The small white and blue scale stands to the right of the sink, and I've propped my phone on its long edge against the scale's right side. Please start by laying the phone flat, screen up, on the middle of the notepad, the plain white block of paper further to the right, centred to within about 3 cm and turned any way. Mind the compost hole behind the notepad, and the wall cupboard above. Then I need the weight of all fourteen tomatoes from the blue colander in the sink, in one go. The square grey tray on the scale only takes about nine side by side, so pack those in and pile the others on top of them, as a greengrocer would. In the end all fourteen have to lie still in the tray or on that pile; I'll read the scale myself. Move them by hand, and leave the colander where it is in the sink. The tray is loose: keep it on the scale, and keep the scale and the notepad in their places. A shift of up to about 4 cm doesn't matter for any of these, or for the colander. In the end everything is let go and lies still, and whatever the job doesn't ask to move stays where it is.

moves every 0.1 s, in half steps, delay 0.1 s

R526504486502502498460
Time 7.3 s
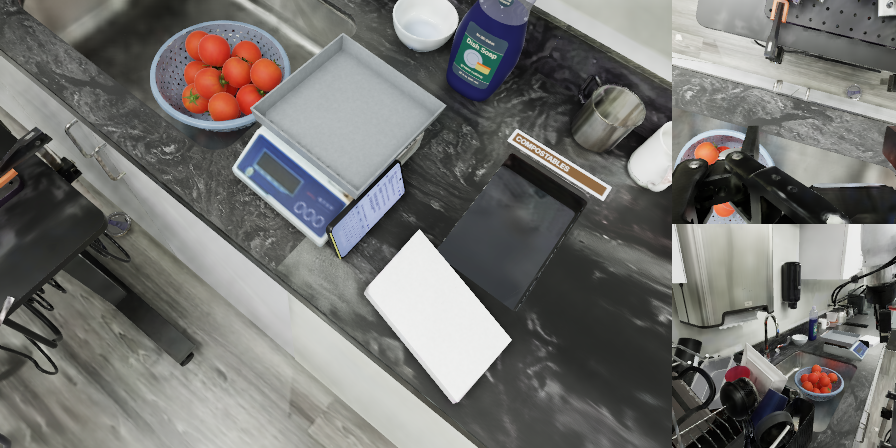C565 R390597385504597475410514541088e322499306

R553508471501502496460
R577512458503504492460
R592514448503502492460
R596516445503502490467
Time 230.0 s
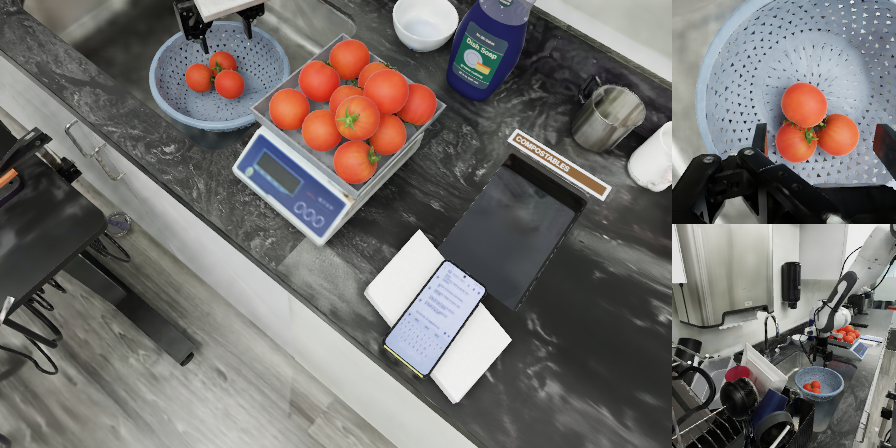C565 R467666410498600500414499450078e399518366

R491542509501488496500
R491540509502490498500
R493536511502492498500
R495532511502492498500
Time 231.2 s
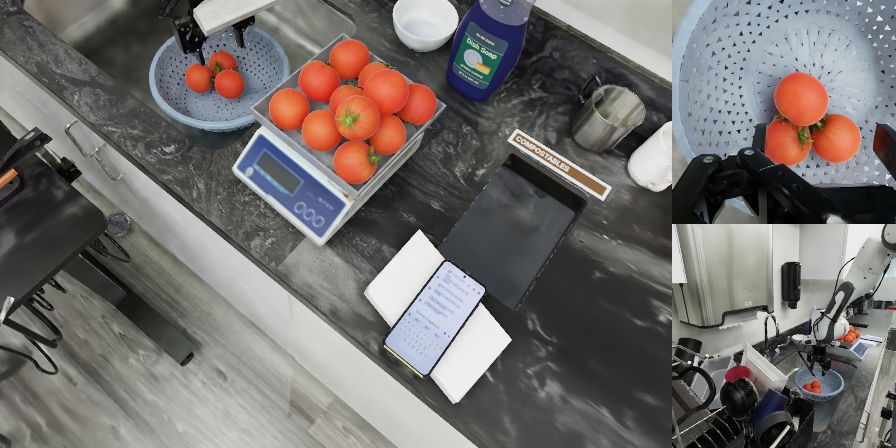C565 R463675413499600500419499441078e402523369

R508510503
R506510503
R506510501
R504508501
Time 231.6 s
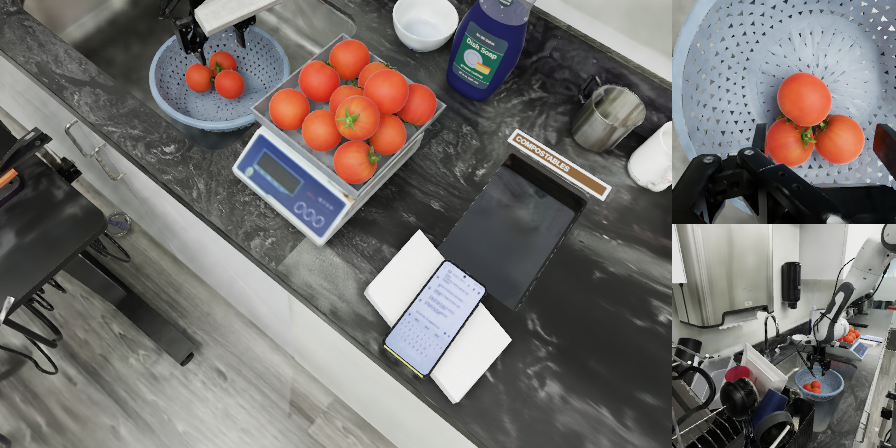C565 R464676413500600500419500441078e402523369

R504504499
hold
hold
hold
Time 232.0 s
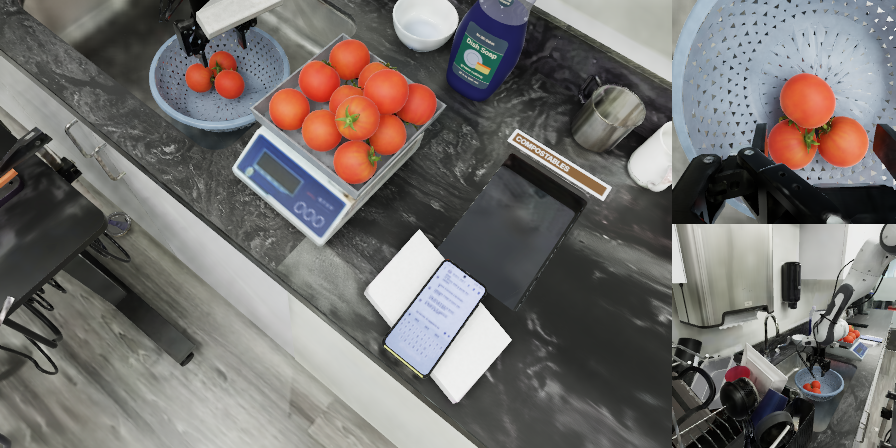C565 R464677414500600501419500441078e403524370

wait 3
R498528500
R498558500
R498574500
R500586502
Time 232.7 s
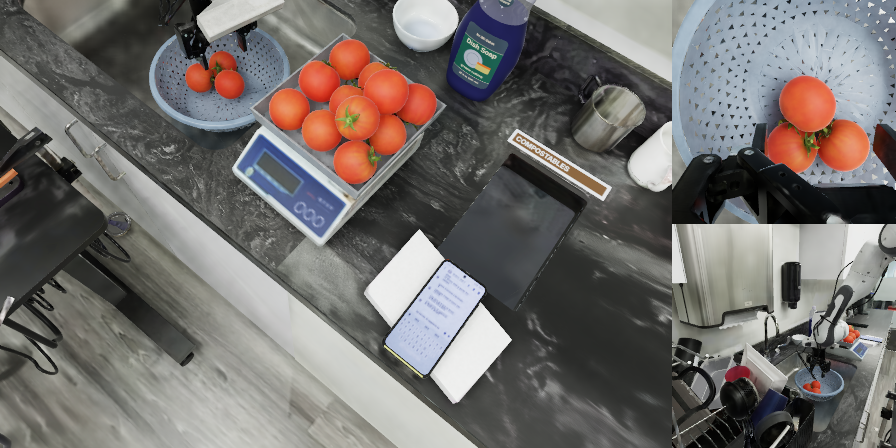C565 R464679413500600500420500441078e404526370

R503582504
R507572507
R507560507
R507542507
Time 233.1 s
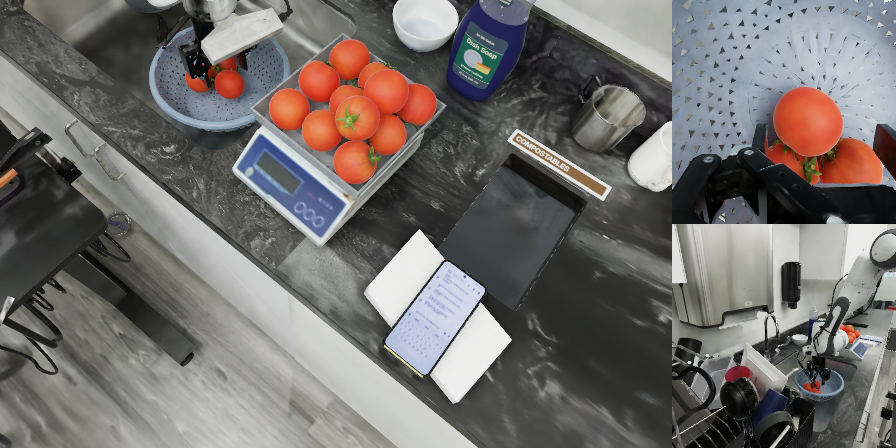C565 R463691413500600500420500440078e408534372

R507532507
R507526507
R505524505
R505524505
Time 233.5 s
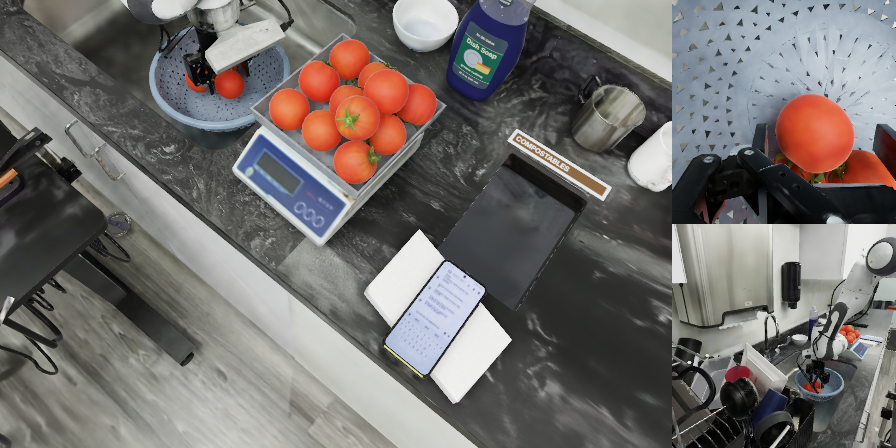C565 R463695413500600500420500440078e410538374

R503526504
R503526504
R503524504
R503518504
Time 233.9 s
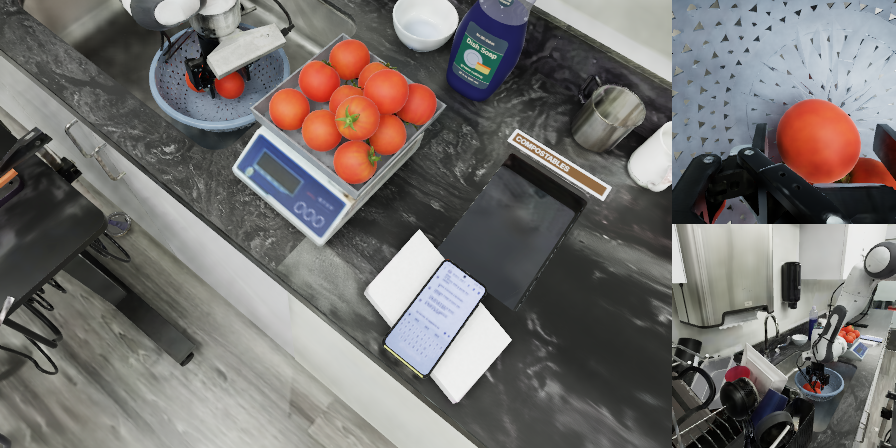C565 R464698413500600500420500440078e410540374

R503510506
R503506506
R503504504
R503502504
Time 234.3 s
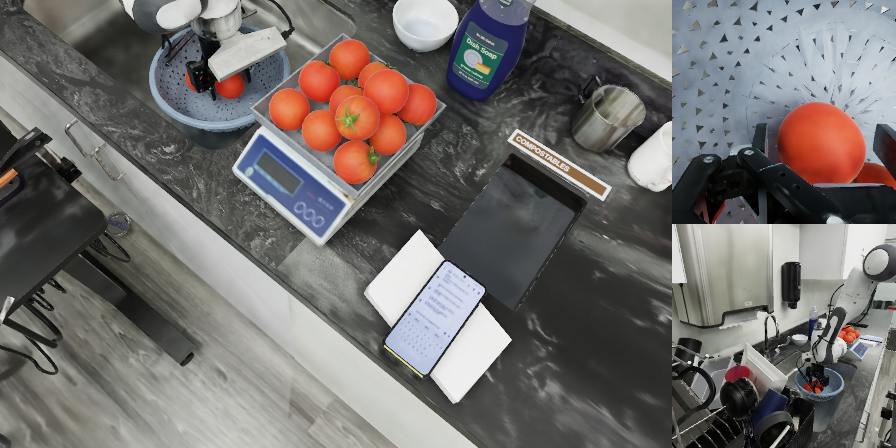C565 R464700413500600501420500440078e411542375

hold
hold
hold
hold
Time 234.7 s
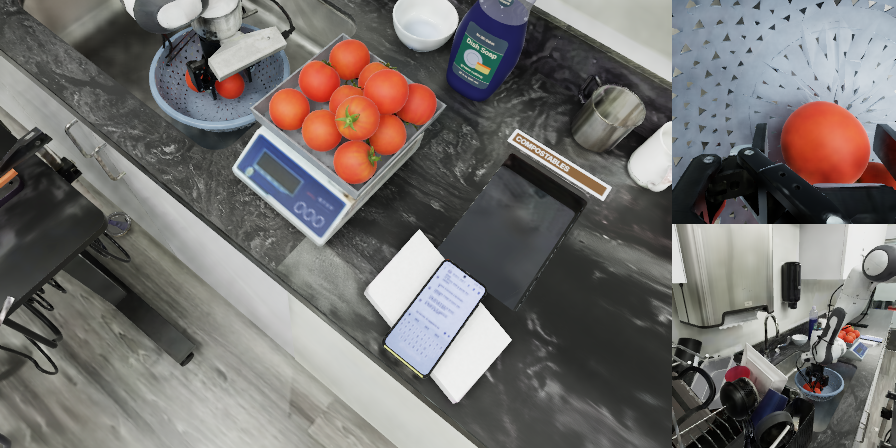C565 R464700414500600500420500440078e411542375

hold
hold
R500500500500500502460
R500500500500500502460
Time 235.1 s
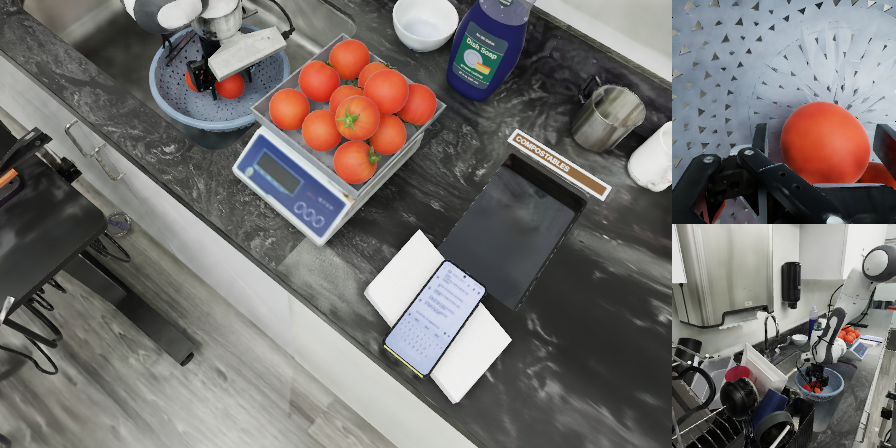C565 R464700414500600500419500441076e411542375

R500500500500500502460
R498500498500500502460
R498500498500500502460
R498500498500500502460
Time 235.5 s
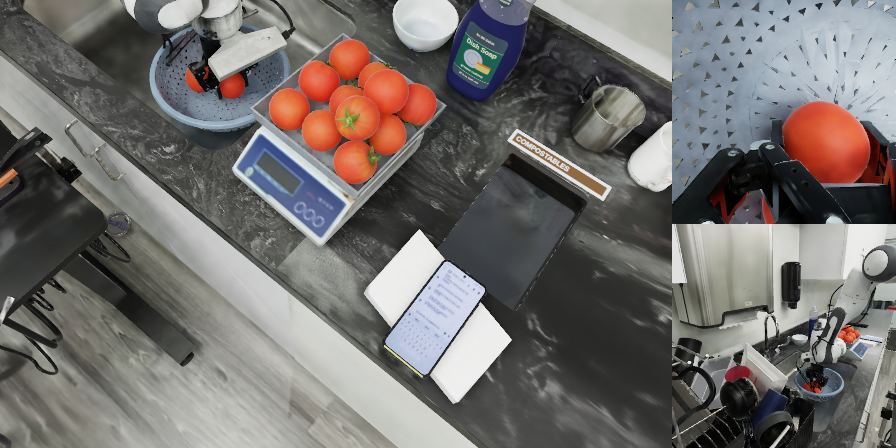C565 R464700414500600500419501441057e411542375

R498500498500500502460
hold
hold
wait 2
R498466498
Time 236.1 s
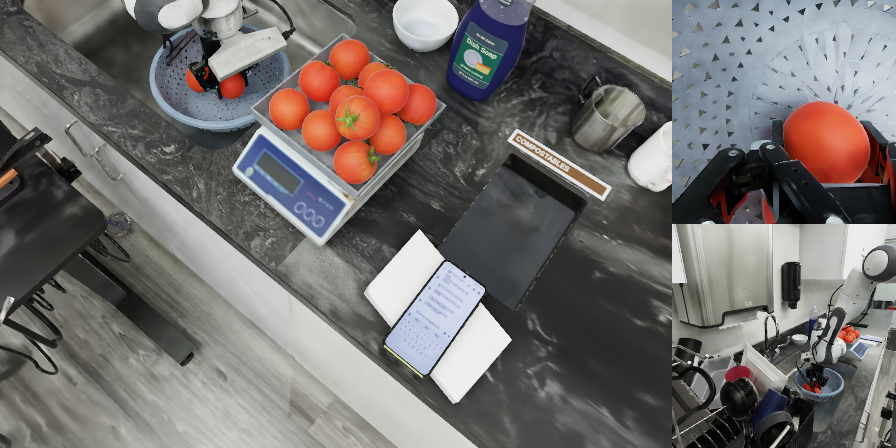C565 R464700414500600501419500441057e411542375

R498432498
R507394491
R514362484
R526342466
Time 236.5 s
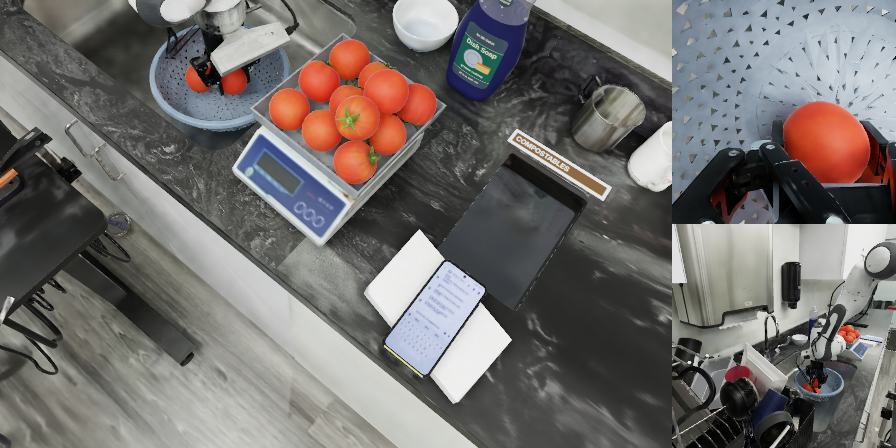C565 R466697414499600501419500442057e411540374

R532336451498498500490
R537336441
R538342436500498500490
R536346439
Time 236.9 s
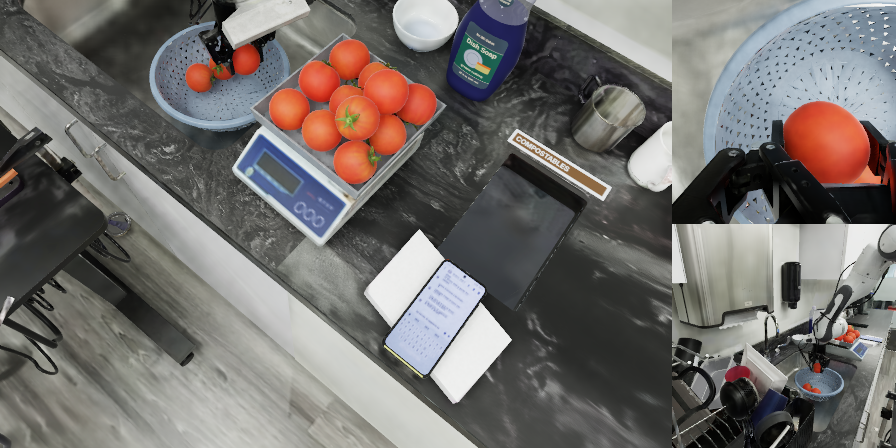C565 R475675408500600500418500443057e407526365

R535350443500498500490
R535352447
R536354453502498502490
R545356456
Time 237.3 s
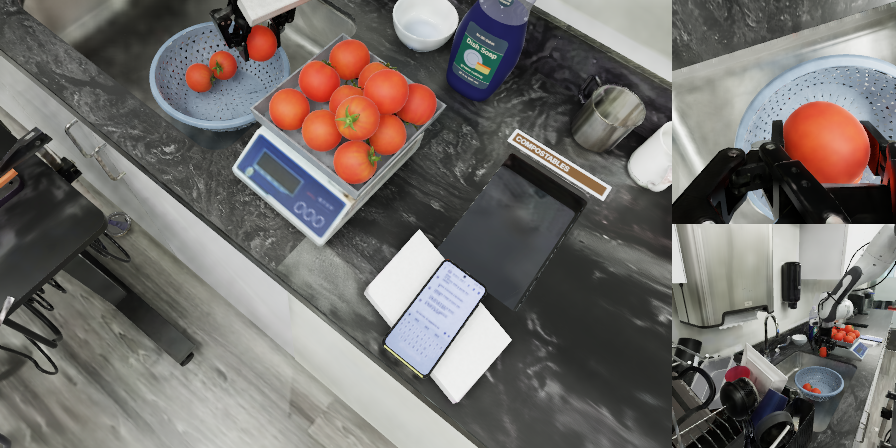C565 R484655398500600499417499444057e402517357

R551358457504500501490
R559366454
R564374453
R565400457
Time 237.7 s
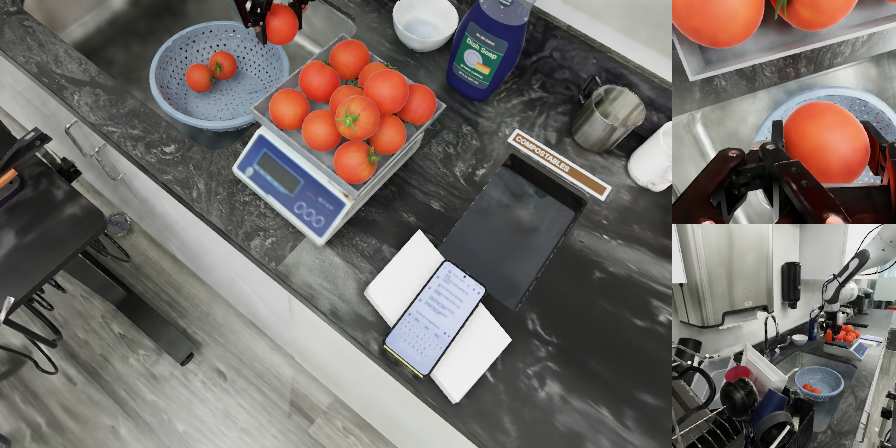C565 R494635389500600498417499444057e398511351

R565424459506500501490
R564442463506500501490
R544464484506498501490
R552482485506498501490
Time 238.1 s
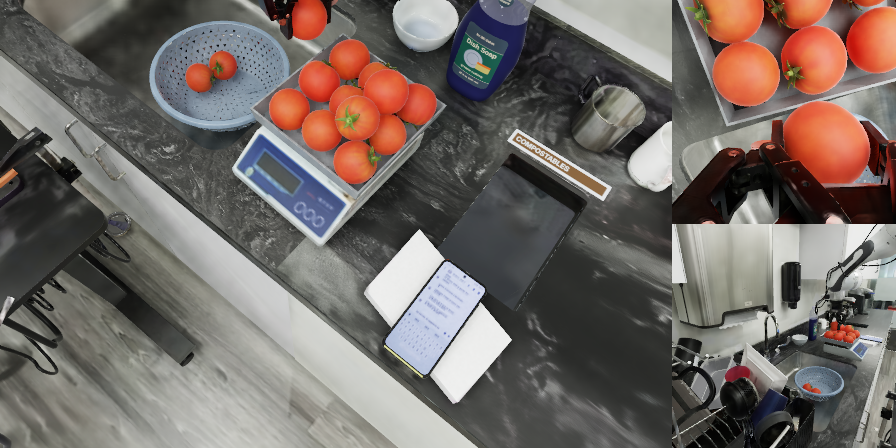C565 R504623379500600498416499445057e399511348

R560494482506498503490
R573500474506498503490
R560500484506498501490
R557516488506498501490
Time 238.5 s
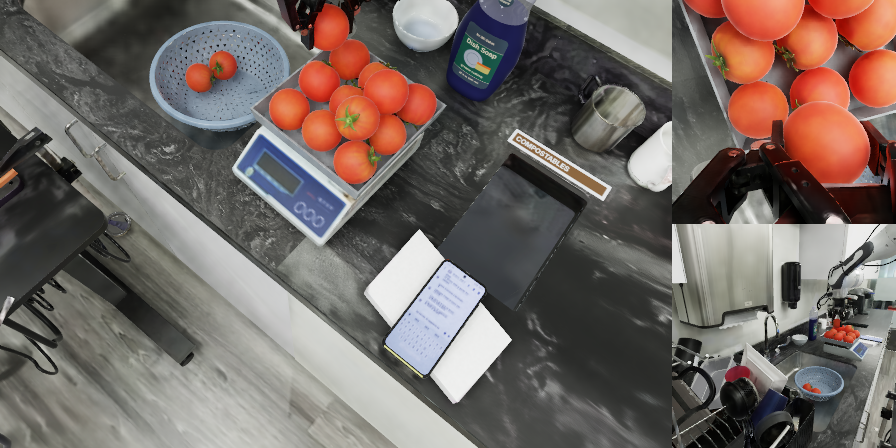C565 R512622372500600497416498446057e402514346

R546528500506496501490
R541532505506496501490
R530536512506496501490
R520532517506496499490
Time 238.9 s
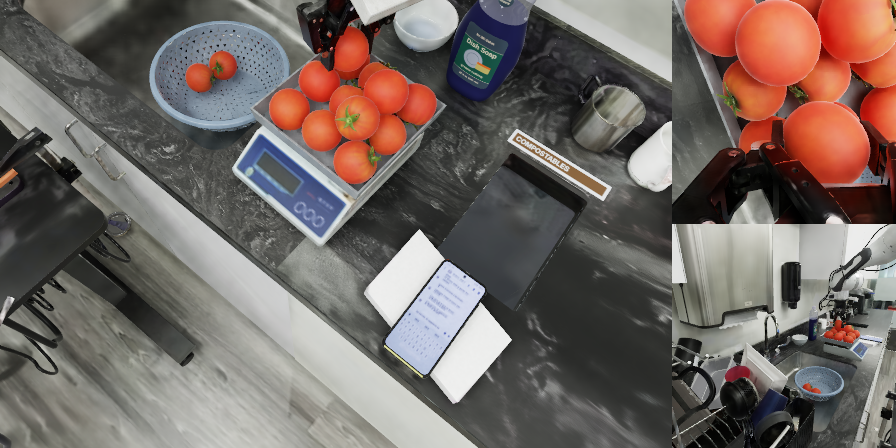C565 R517625368499600497416498446057e407518345

R515526522508496499490
R511518525508496497490
R513510524508496497490
R513508524507498495490
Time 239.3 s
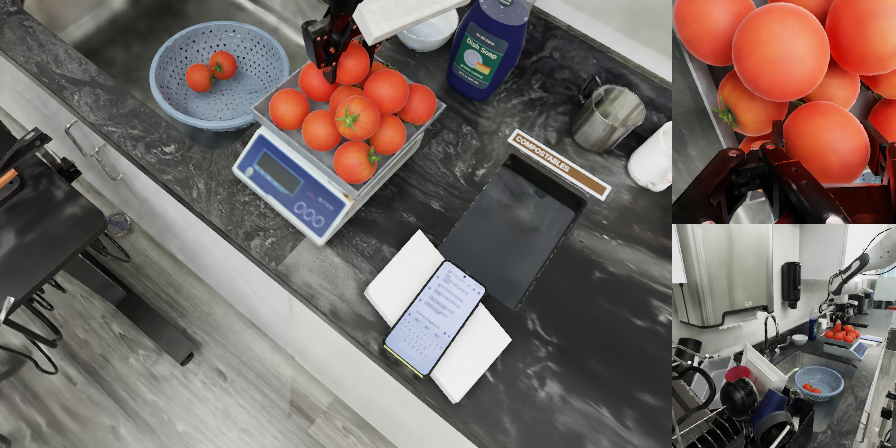C565 R518631367497600497416496446057e410522346

R513510524507498495490
R513512524507498495490
R513514522507498495490
R511514523507498495490
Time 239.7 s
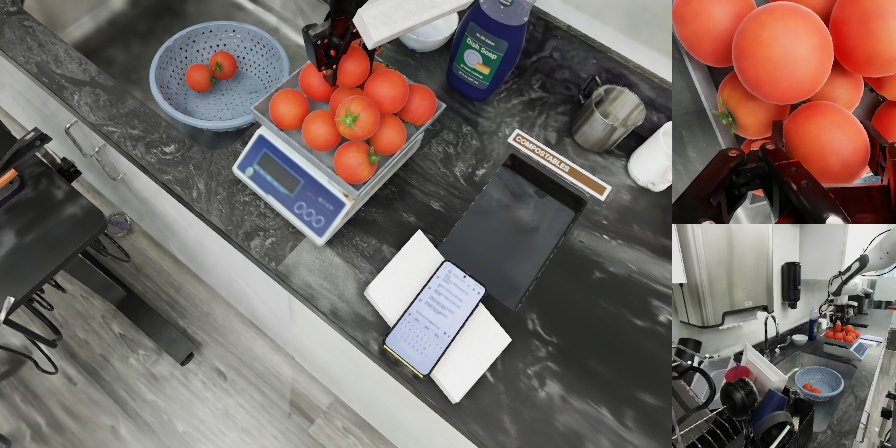C565 R518633367498600497416497446057e410523346

R511512523508498497490
R511512523506498497490
R511512521506496497490
R511512521506496497490
R511512521506496497490
R509510519505498495490
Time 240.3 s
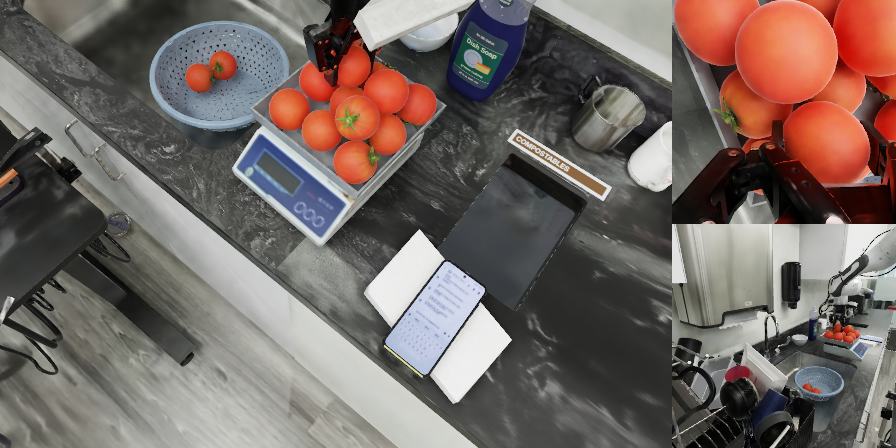C565 R519633367498600498416497446057e411523346

R508510513
R503506506
hold
hold
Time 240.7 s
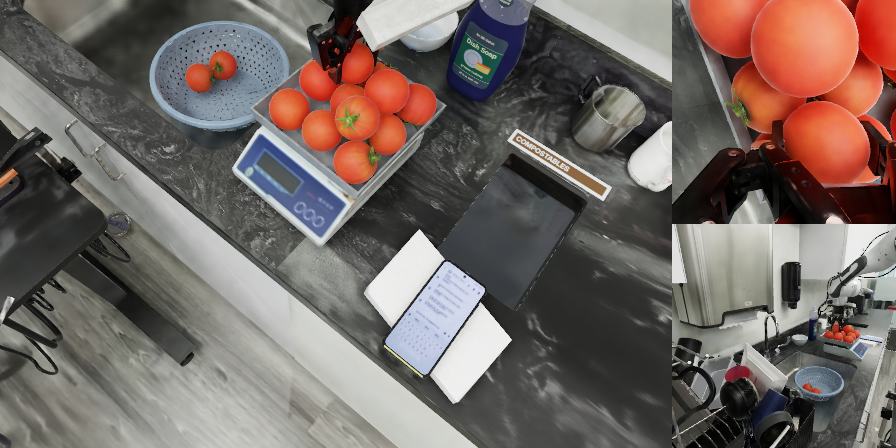C565 R520634370500600501417500445057e411524346

hold
hold
R496500499500500502522
R496500499500500502522
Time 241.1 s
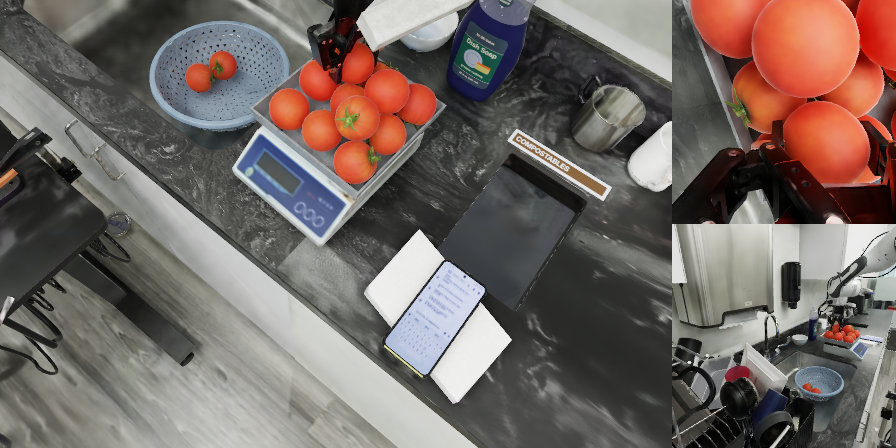C565 R520634370500600501417500445057e411524347

R496500499500500502522
R496500501500500500515
R498496500500500500506
R498492502
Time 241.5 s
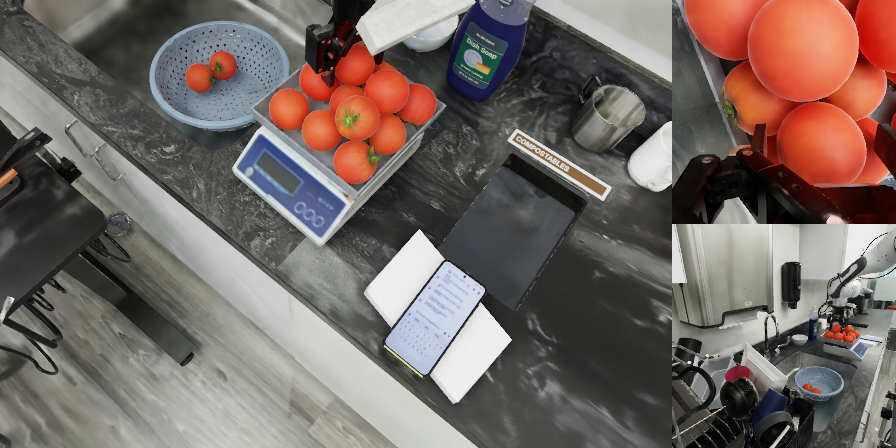C565 R520635370499600500416500445079e411524347

R498492502
R498492502
R498492502
R498492502
R498492500
R498492500
R496460501
R494428503
R473424522501508504500
R449430541501516510500
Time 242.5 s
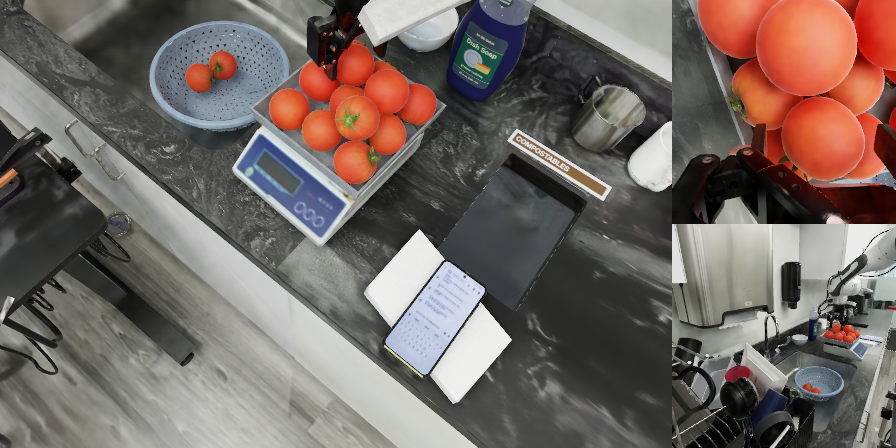C565 R521631370501600501417501445079e410522347

R440452546502520512500
R426480554500524512500
R419500557500526514500
R413508558500528514500
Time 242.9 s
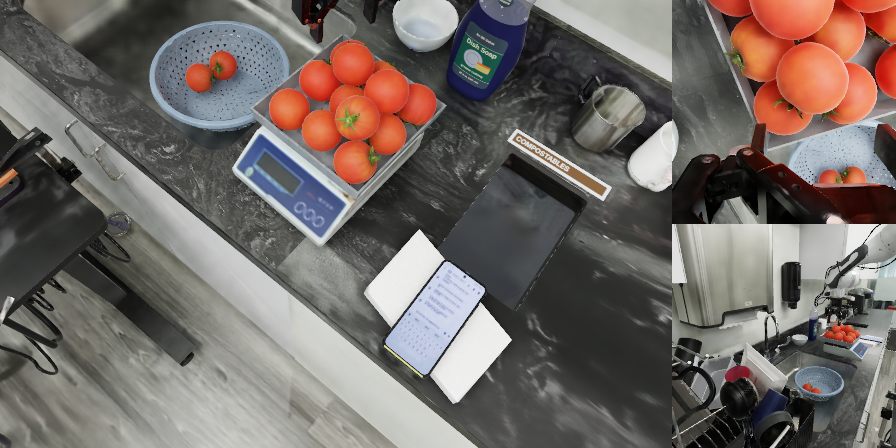C565 R514623378497600502413499451079e406518349

R413520558500528514500
R415528556500528512500
R418534553500528512500
R424544550502532512500
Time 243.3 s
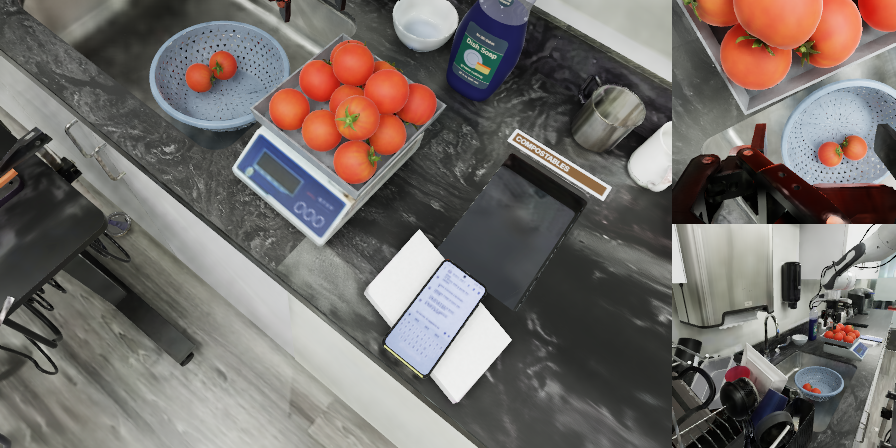C565 R504626388491600504408493461079e403515351

R430552550502536512500
R439552542502536512500
R443558540501536510500
R447562541501534510500
